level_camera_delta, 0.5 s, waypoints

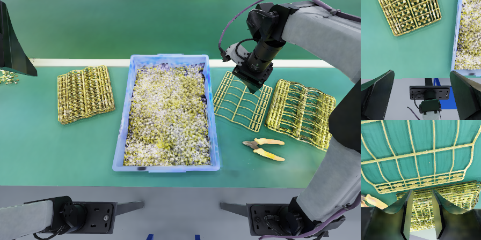R 253 464 349, 0 99 12, 57 -10 82, 29. L -337 238 225, 2 87 49, 100 -1 -2, 85. Camera 553, -1 90 43, 100 1 0

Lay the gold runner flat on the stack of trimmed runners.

R505535502495487497499 L499501501500500500501
